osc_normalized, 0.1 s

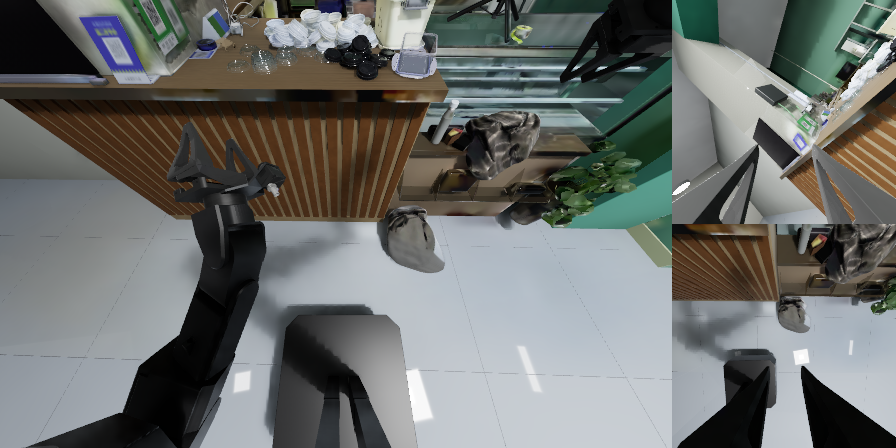R 616 -407 178, 35 0 -94, 0 -100 0, 36. L 472 214 156, 86 23 46, 52 -38 -77, 60. Base. Camera 219 27 338, 50 1 -87, 0 -100 -1

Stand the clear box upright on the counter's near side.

[0.000, 0.000, 0.000, 0.000, 0.000, 0.000, 0.29, 0.000, 0.000, 0.000, 0.000, 0.000, 0.000, -0.20, 0.030, 0.007, 0.000]
